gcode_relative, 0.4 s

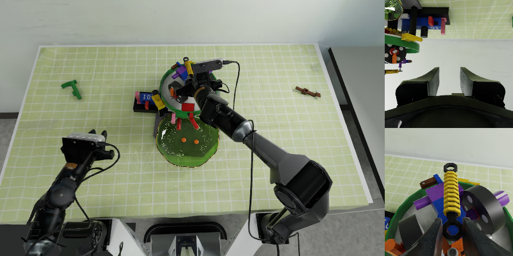R 449 -38 248, 82 18 -55, 21 -98 -1, 18. L 268 251 225, 89 -18 -42, 17 98 -6, 28. Camera -3 1 868, 41 -4 -91, -4 -100 3

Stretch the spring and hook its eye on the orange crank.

T1 G91 G1 X0.0 Y0.0 Z0.0 A-0.1 B0.0 C0.1 S0.0
T2 G91 G1 X-1.6 Y3.1 Z-1.6 A1.1 B-0.4 C0.2 S28.6
